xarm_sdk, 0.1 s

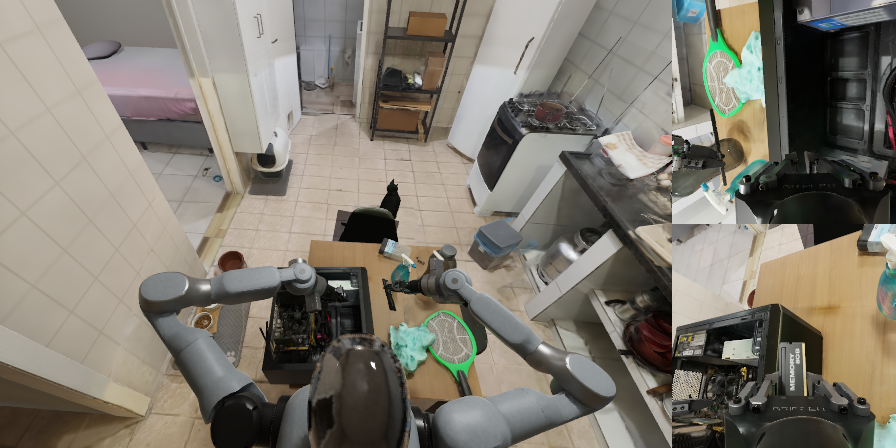R 495 -155 245, 33 57 -75, 14 -82 -56, 33. L 432 5 241, 21 -54 -81, -7 82 -57, 11. Camera -89 33 1241, 67 3 -74, 6 -100 2
right.set_servo_cartesian([495.1, -154.7, 245.2, -143.3, -20.5, -5.2])
right.set_gripper_position(277)
left.set_servo_cartesian([432.5, 4.8, 241.1, -145.2, 7.6, -170.0])
left.set_gripper_position(91)

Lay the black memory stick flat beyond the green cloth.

right.set_servo_cartesian([499.8, -170.8, 246.4, -145.6, -21.3, -3.9])
right.set_gripper_position(163)
left.set_servo_cartesian([429.6, 17.5, 232.1, -148.4, 7.6, -170.4])
left.set_gripper_position(86)
